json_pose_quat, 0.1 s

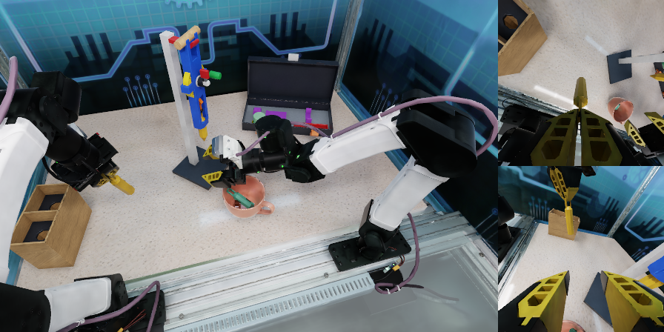R 233 52 184, 31 92 -24, 91 -21 35, 45. L 216 259 240, 32 -11 -94, 48 -84 27, 4. Camera -225 73 694, 64 -17 -75, -26 -96 0
{"right": {"position": [0.233, 0.052, 0.184], "rotation": [0.259, -0.544, -0.571, -0.558], "gripper": 0.045}, "left": {"position": [0.216, 0.259, 0.240], "rotation": [0.100, 0.948, 0.268, 0.142], "gripper": 0.004}}

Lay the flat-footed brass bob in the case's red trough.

{"right": {"gripper": 0.046}, "left": {"position": [0.223, 0.224, 0.235], "rotation": [0.140, 0.966, 0.154, 0.154], "gripper": 0.000}}
